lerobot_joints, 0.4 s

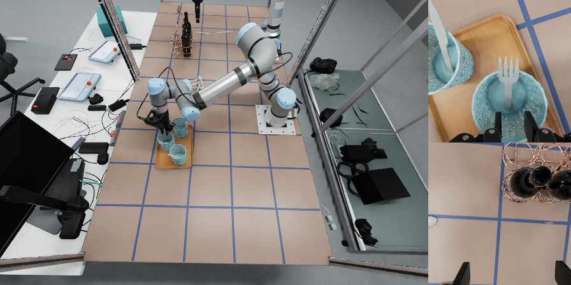R joints 91 -84 85 -95 -93 -4, 556 -245 325, 3 -4 -100, 7 -100 4, 88. L joints -65 -122 -79 -61 98 -47, 699 589 144, 3 17 -98, 95 -32 -2, 27. Camera 449 1137 1026, -3 -49 -87, -100 -1 4
{"right_j1.pos": 91.2, "right_j2.pos": -83.6, "right_j3.pos": 84.9, "right_j4.pos": -94.6, "right_j5.pos": -93.2, "right_j6.pos": -3.6, "right_grip.pos": 100, "left_j1.pos": -65.3, "left_j2.pos": -121.9, "left_j3.pos": -78.7, "left_j4.pos": -61.5, "left_j5.pos": 98.1, "left_j6.pos": -46.5, "left_grip.pos": 31}

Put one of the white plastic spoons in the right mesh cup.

{"right_j1.pos": 91.2, "right_j2.pos": -83.6, "right_j3.pos": 84.9, "right_j4.pos": -94.6, "right_j5.pos": -93.2, "right_j6.pos": -3.6, "right_grip.pos": 100, "left_j1.pos": -65.4, "left_j2.pos": -121.0, "left_j3.pos": -71.2, "left_j4.pos": -76.2, "left_j5.pos": 93.0, "left_j6.pos": -38.1, "left_grip.pos": 31}
